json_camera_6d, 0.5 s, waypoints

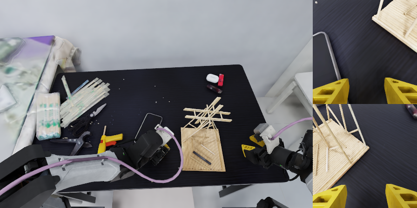R 328 139 626, -46 -20 86, 77 -57 28, 43. L 16 152 700, 45 -11 88, 72 64 -29, 39. Camera 712, -3 -55 -83
{"right": {"position": [0.328, 0.139, 0.626], "rotation": [-0.437, -0.798, -0.415, 0.771, -0.570, 0.285], "gripper": 0.043}, "left": {"position": [0.016, 0.152, 0.700], "rotation": [0.531, -0.763, -0.368, 0.715, 0.637, -0.288], "gripper": 0.039}}

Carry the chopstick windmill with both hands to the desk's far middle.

{"right": {"position": [0.308, 0.171, 0.666], "rotation": [-0.493, -0.587, -0.643, 0.585, -0.770, 0.254], "gripper": 0.036}, "left": {"position": [0.066, 0.167, 0.671], "rotation": [0.537, -0.616, -0.577, 0.608, 0.756, -0.241], "gripper": 0.039}}
